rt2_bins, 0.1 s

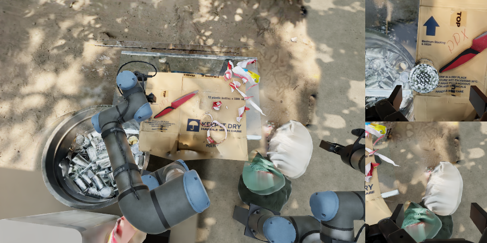R 373 -369 412, 45 -2 -89, 0 -100 2, 87. L 394 467 202, 11 0 -99, 28 -96 3, 88. Camera 53 148 1246, 28 9 -96, 29 -96 0

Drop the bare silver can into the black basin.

0 128 128 128 128 128 128 1 125 129 119 129 132 131 0
